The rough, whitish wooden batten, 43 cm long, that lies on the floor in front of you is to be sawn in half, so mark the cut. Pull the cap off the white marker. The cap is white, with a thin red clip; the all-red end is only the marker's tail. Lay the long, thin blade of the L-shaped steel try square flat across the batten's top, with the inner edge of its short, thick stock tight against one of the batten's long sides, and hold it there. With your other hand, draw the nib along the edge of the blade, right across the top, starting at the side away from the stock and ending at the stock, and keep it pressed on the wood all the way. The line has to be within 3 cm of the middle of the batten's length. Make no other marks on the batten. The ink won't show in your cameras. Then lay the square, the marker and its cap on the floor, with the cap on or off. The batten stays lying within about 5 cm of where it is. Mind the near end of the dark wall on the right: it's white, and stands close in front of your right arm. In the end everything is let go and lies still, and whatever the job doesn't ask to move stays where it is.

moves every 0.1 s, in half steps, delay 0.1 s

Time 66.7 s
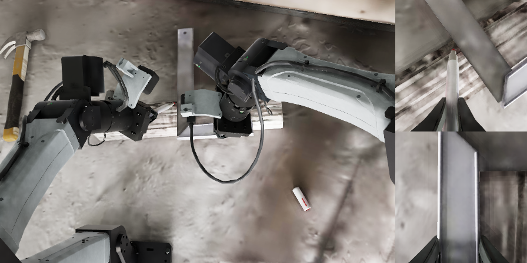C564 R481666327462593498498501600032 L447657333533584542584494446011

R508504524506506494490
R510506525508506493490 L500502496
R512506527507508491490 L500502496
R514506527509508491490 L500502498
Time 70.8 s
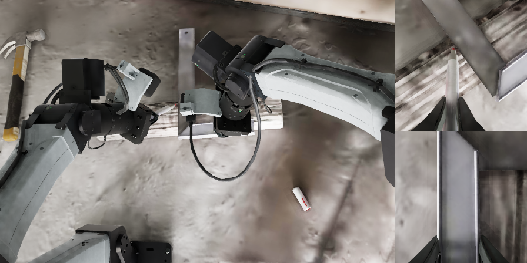C564 R482666328464593498499502600032 L448656332533584543583495445011

R512508525508512493490 L499492508
R512508525508512495490 L498492506
R512508525508512493490 L500494506
R512508525508512493490 L500496504
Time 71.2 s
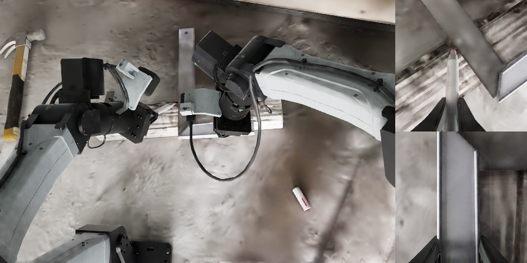C564 R482666328464593498499502600032 L448655332533584544583496445011

R512506525508512495490
R510506525508512495490
R512508525508512493490
R512508525508510493490
R512506525508510495490
R510506525508510495490 L502502500
R512506525508510493490 L502506500498500500490
R512508525508510493490 L500508500
R510508525508510495490 L500512498494500500490
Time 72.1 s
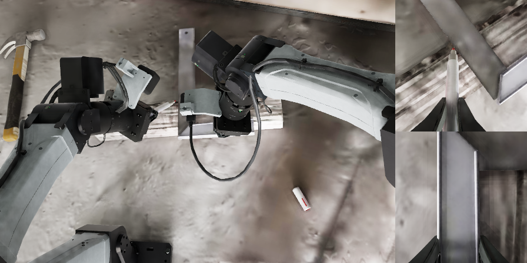C564 R482666328464593498499502600032 L448654333533583545583496445011

R510506525508510495490 L500518498492500501490
R512508525508510493490 L500520496492500501490
R512508525508510493490 L500518496492500501490
R510506525508510495490 L500516496492500501490
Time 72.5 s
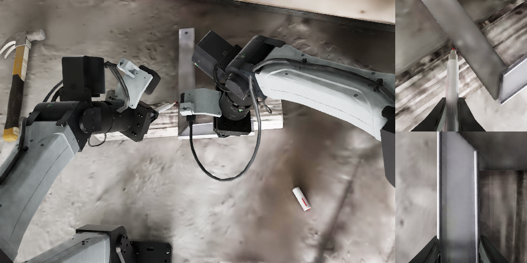C564 R482666328464593498499502600032 L448655333533584543583495445011

R510506525508510495490 L500516496492500501490
R512508525508510493490 L500512496
R512506525508510493490 L500508496
R510508525508510495490 L500508496
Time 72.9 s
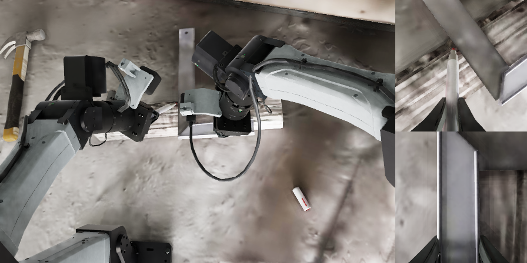C564 R482666328464593498499502600032 L448656333533584542583494445011

R510506525508510495490 L500508496
R512506525508510495490 L500508496
R512508525508510493490 L500508494
R512508525508510493490 L500508494
R510506525508510495490 L500508494
R510506525508510495490 L500508494
R512508525508510493490 L500508494
R512508525508510493490 L500506496
R510506525508510495490 L500506496
R510506525508510495490 L500506496
R512506525508510495490 L502506494
R512506525508510495490 L502506494
R512508525508510493490 L503506492498502498490
R512508525508510493490 L507508489
R510506525508510495490 L511508485496504498490
R510506525508510495490 L513510481494506498490
R512506525508510493490 L515510479494506498490
R512506525508510495490 L516508475492508499490
R510508525508510495490 L518508471492508499490
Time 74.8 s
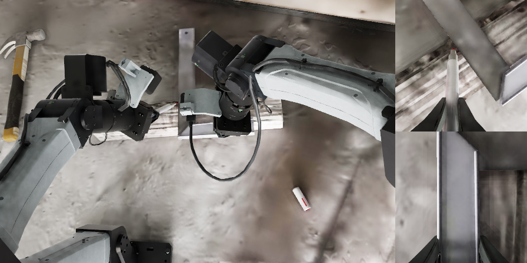C564 R482666328464593498499502600032 L448656333533585541583494445011

R512508525508510493490 L518508467490508497490
R512506525508510493490 L517508463490508497490
R510506525508510495490 L517508461488508497490
R510506525508510495490 L515510461488508497490
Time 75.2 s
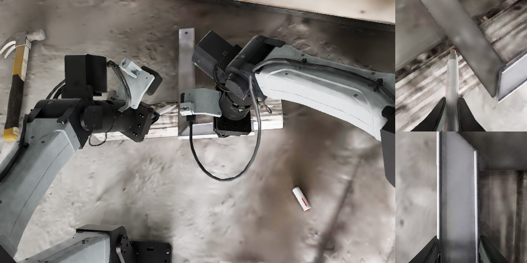C564 R482666328464593498499502600032 L449656331533586540583494444011

R512506525508510495490 L515510463490506497490
R512508525508510493490 L514508465490506497490
R512506525508510493490 L513508463490506497490
R510508525508510495490 L514506465490506497490
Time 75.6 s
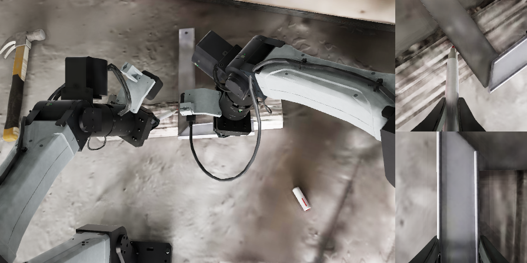C564 R482666328464593498499502600032 L449656328533587537583492444011

R510506525508510495490 L514506465492506497490
R512506525508510493490 L514506467492506497490
R512506525508510495490 L514506467492506497490
R510506525508510495490 L514506467492506495490
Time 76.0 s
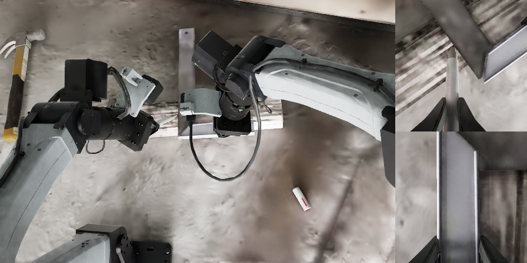C564 R482666328464593498499502600032 L449656325533588534582491444011

R512508525508510493490 L514506467492506495490
R512506525508510495490 L514504467492506495490
R510508525508510495490 L514504467492508495490
R512508525508510493490 L514504467492508497490
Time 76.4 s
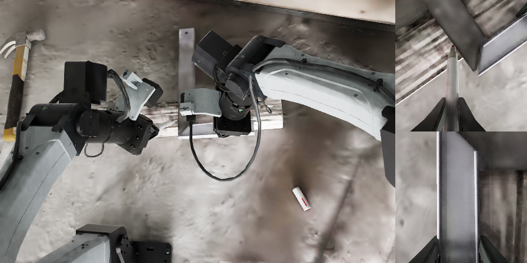C564 R482666328464593498499502600032 L449656323533589531582489444011

R512508525508510493490 L514504467494508496490
R510508525508510495490 L514502467494508496490
R510506525508510495490 L514502469494508496490
R512508525508510493490 L510500471496506494490
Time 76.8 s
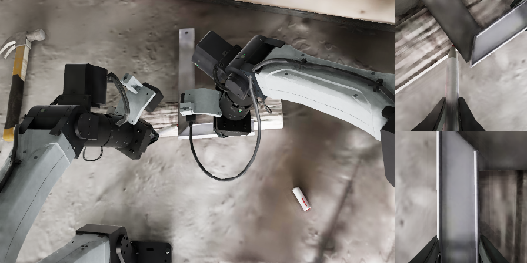C564 R482666328464593498499502600032 L449656320533590528582488444011

R510506525508510495490 L506498471496506494490
R510508525508510495490 L498490474498506496490
R512506525508510495490 L489478487506506496490
R512506525508510493490 L481464491510504497490
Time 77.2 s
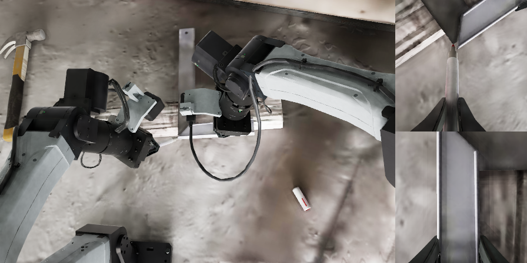C564 R482666328464593498499502600032 L449657314534592520581482444011

R512508525508510493490 L476452496514504497490
R510506525508510495490 L476440504518506497490
R510506525508510495490 L476436508520506497490
R512508525508510493490 L483446511518508499490
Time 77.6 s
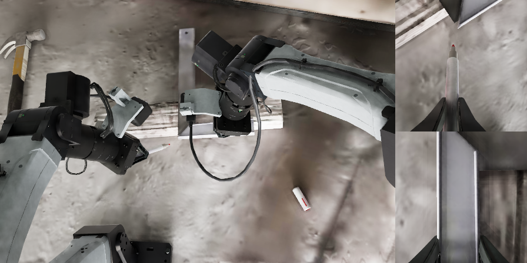C564 R482666328464593498499502600032 L444653309535592518582480446011

R512508525508510493490 L489454513518508499490
R510506525508510495490 L495466514518506499490
R510506525508510495490 L499474514516506499490
R512508525508510493490 L501478514514504499490
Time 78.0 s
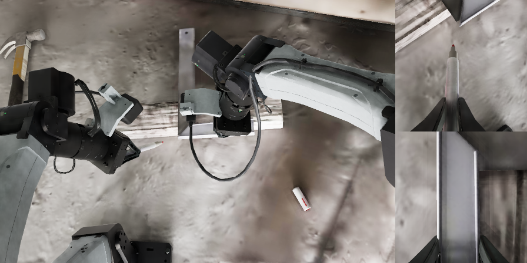C564 R482666328464593498499502600032 L442649309535592519580481444011

R512506525508510495490 L501478514514502499490
R510506525508510495490 L501478512514502499490
R512508525508510493490 L501478512514502499490
R512508525508510495490 L501480512512502499490
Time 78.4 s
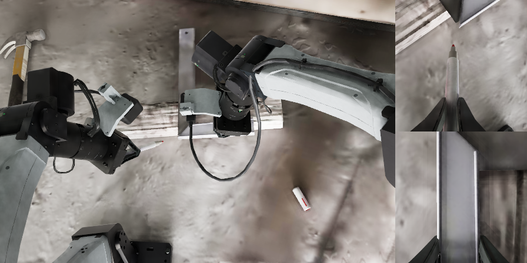C564 R482666328464593498499502600032 L442648309535591520580482443011

R512508525508510495490 L501488510508500499490
R512508525508510493490 L500494506
R512506525508510493490 L500498504
R510506525508510495490
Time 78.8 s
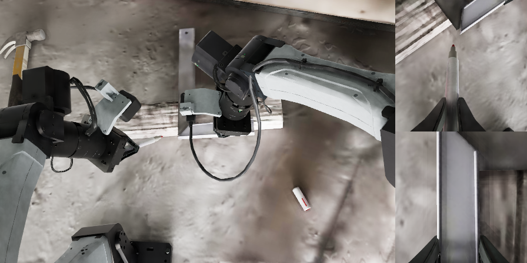C564 R482666328464593498499502600032 L442646310536590523579484442011

R510506525508510495490
R512506525508510495490
R512508525508510495490
R510506521506510496490 L500504498502502498490
R509506517506508496490 L502506498504504496490
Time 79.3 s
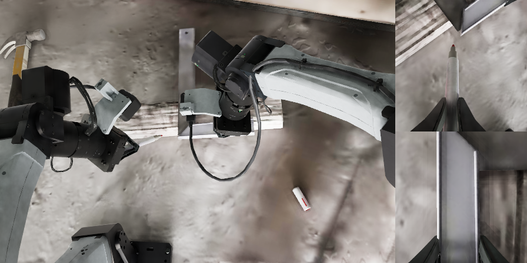C564 R482666328464593498499502600032 L442646311536590524580484441011

R507498508504506498490 L504516496509510491490
R506492498502504498490 L509528489511518487490
R509476489502502498490 L515542479513524483490
R513460479502502500490 L518546477517530481490
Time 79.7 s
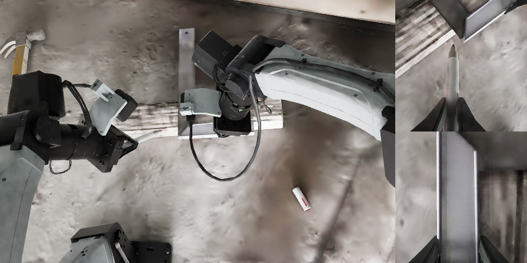C564 R482666328464593498499502600032 L442647312540586530577486438011

R538450471 L521544478522534478490
R554438464500504504490 L524542478524536476490
R560434464501506512490 L526538478522536478490
R556432464503506518490 L527534480521534478490
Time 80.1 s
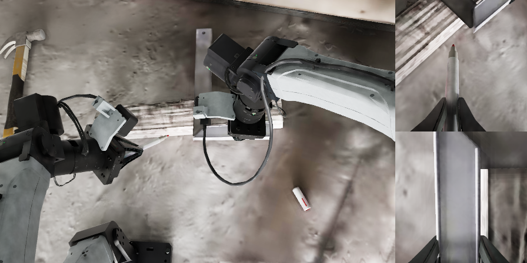C564 R493667325473596498504503600033 L443652311552578535568487428011

R546430465506504524490 L525530482519530481490
R540430465506502528490 L523530482519528481490
R534430465508500529490 L521530480517526481490
R532428466508498531490 L521530480517526481490
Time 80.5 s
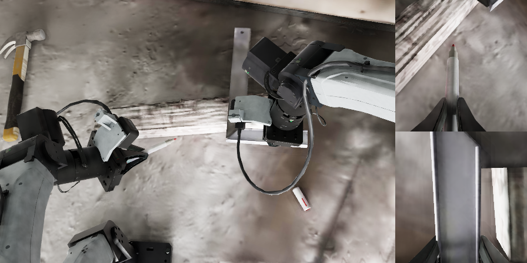C564 R510668321478598500513503599032 L445656310562570536557491419011

R502428476508494531490 L519524483513520485490
R504430476508494531490 L519524483515518487490
R510434475510494533490 L519524483515518485490
R524432470510496533490 L519530481513520483490
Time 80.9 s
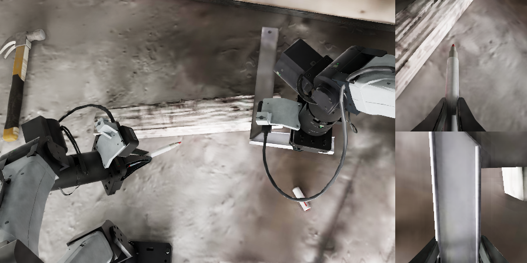C564 R522667317479598500519504598032 L446659310569563535549495413011

R499430482512492533490 L519524481509516485490
R495430484515490535490 L517524481509514487490
R503432482515488535490 L515526483509512489490
R519434479515490535490 L517534483507510487490
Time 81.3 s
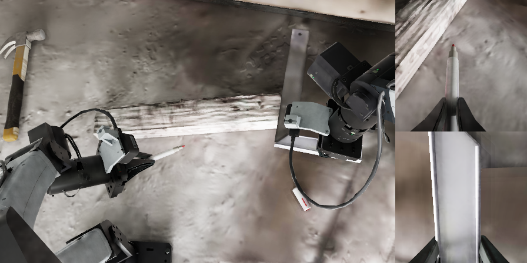C564 R534667313480598501526504597032 L447662309574557534543498410011

R491432487517488537490 L517526481503508490490
R489444485517486537490 L515532481499506490490
R495458484517486537490 L513540483497504492490
R487458491517486535490 L515538479495502492490
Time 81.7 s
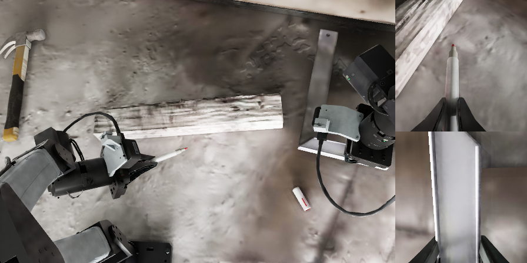C564 R546667309480598502531504595032 L447666310577555534539502408011

R468472502519482535490 L514536475493500492490
R453484509521480537490 L514536477493500492490
R450484506517482535490 L514532477491500491490
R446482506514482533490 L514526477491500491490
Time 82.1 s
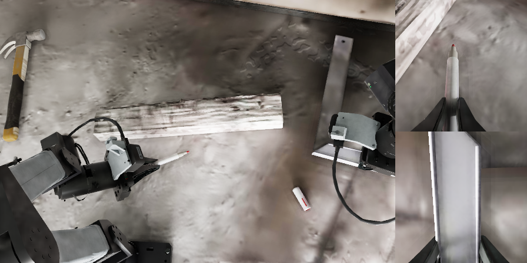C564 R551672307479598503532504595032 L447671310577554534539503408011

R439480514517482535490 L515520479491500493490
R439482514516482533490 L515518479493502492490
R441482510512482531490 L514518477491502493490
R441474510512482531490 L514516477491500493490
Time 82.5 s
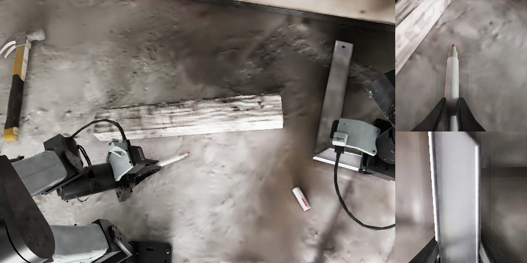C564 R552676307478597504532503595032 L447673310577554534539502408011

R441480510512482531490 L514514477493500492490
R441484510512482531490 L514512477493500492490
R440488508510482529490 L514512477491500493490
R442488508510482529490 L514512477491500493490
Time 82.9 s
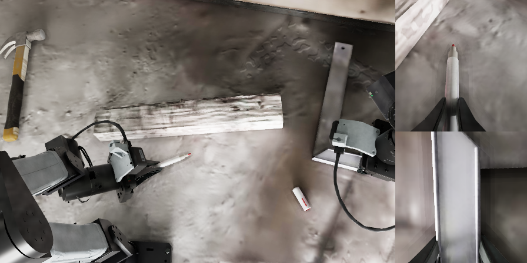C564 R552677307477597505532502595032 L447674310577554534539502408011

R442490508510482529490 L514510477491500493490
R442492508510482529490 L514510477491500493490
R442492506510482527490 L514510477491500493490
R442490508510482527490 L515510479491500493490
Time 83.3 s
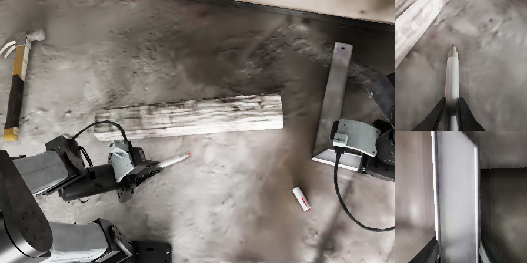C564 R552677307476597506532502595032 L447674309577554534539502408011

R442490508510482527490 L511506483494500494490
R442490508510482527490 L507502491
R442490508510482527490 L504500496
R442490508510482527490
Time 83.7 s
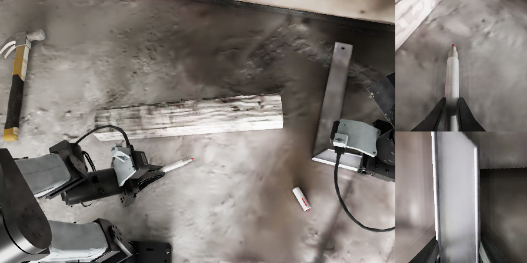C564 R552677307476597506532502595032 L448675307578553532539498408011

R442490508510482527490
R440490508510482527490
R442490508510482527490
R442488508510482527490
R440488508510482527490
R440488508510482527490
R442490508510482527490
R500500500500500500490
hold
R496488502
R494488504
R494492504
R490492505
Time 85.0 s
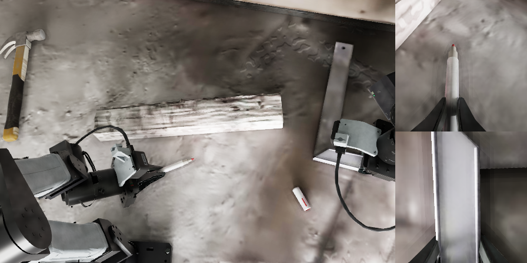C564 R552677307477597506532502595032 L449675307578553532539498408011

R490492505
R490492505502500504535 L500500500500500500532
R490492505502500504535 L500500500500500500532
R490492505504498504529 L500500500500500500521
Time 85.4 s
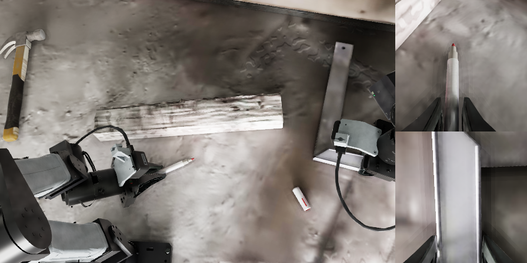C564 R552677307477597504533504594051 L449675307578553532539498408030

R489494511508498505500
R487494511508496505500
R487494509508496505500
R487494509508496505500
R487488511508496505500 L498496500
R485482511506496506500 L498490498
R481460513508496505500 L494474498
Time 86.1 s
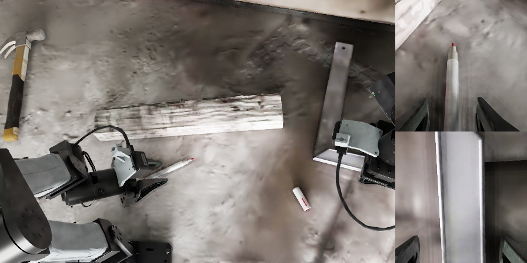C564 R553677306478598503533504594066 L449675307579553532539497408041

R475438516509496507500 L488460503
R457404521513494513500 L479442514510500505500
R434370537520492523500 L475428516513502509500
R427384545526490530500 L479448518515502509500
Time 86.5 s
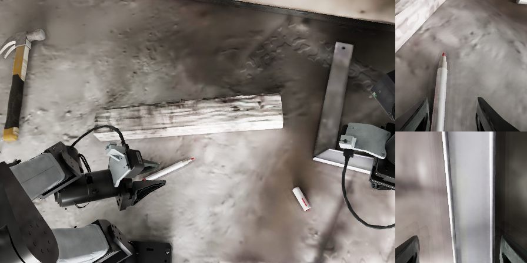C564 R558673303489599496537508593066 L449668304580551530540490409041

R423384540528490532500 L477444516517502511500
R425384523520488531500 L478430508509502507500
R426390525522488530500 L479432512513502511500
R426406529524488532500 L479450516515504513500
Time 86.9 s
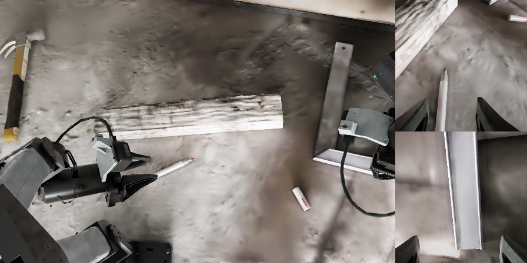C564 R556663305489599498538506592066 L448657304581551531540491409041

R433426519522488530500 L483466509511504511500
R437432517520486531500 L484474507507502510500
R437432517520486531500 L484478505507502510500
R437432519520486531500 L486480505507502510500
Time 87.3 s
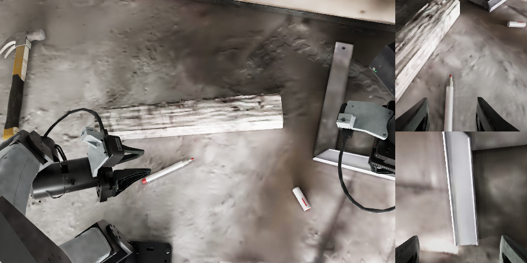C564 R555659306489599499538505592066 L447652305580550532540494408041

R437436517520486531500 L486480505507502510500
R439438516520486531500 L486480505507502510500
R439440514520486531500 L486480505507502510500
R439440514520486531500 L486486507507502510500
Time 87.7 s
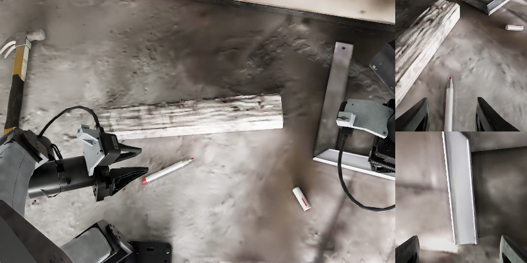C564 R555658306489599499538505592066 L446649305580550532540494409041

R439440514520486531500 L488492505505502510500
R447448510516488527500 L488494505505502510500
R458468505508492522500 L488494505505502510500
R472486498501494516500 L490494505505502510500
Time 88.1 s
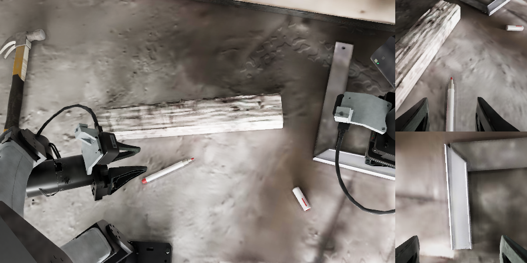C564 R550652308482598507535500594066 L446648305580550532540495408041

R484496497499496510500 L490496505505502510500
R490498497498496506500 L492498503502502506500
R496498498 L494500500
hold
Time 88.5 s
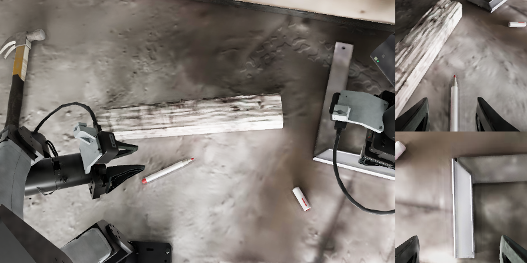C564 R547651308476597506533502594066 L445648306579552533539498408041

hold
hold
hold
hold
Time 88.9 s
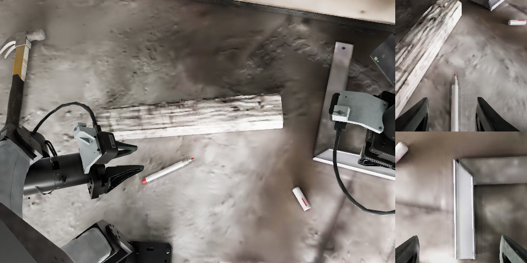C564 R547651308476597506532502595066 L444648306579553532539498408041

hold
hold
hold
hold
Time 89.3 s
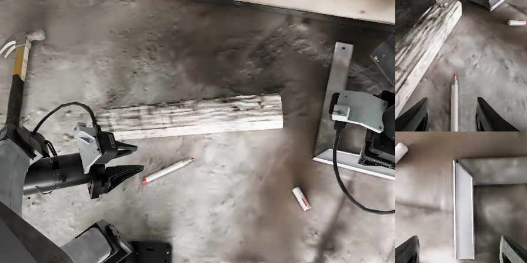C564 R547651308476597506532502595066 L444648306579553532539498408041

hold
hold
hold
hold
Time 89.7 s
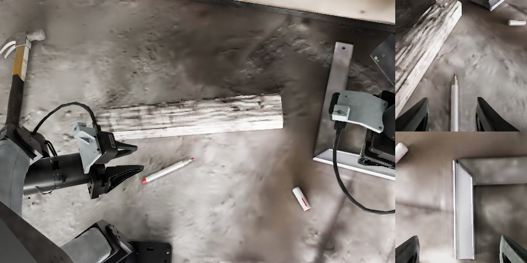C564 R547651308476597506532502595066 L444648306579553532539498408041

hold
hold
hold
hold
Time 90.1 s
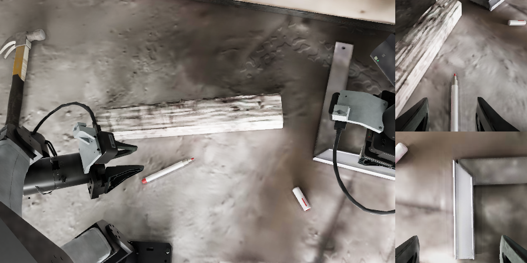C564 R547651308476597506532502595066 L444648306579553532539498408041

done
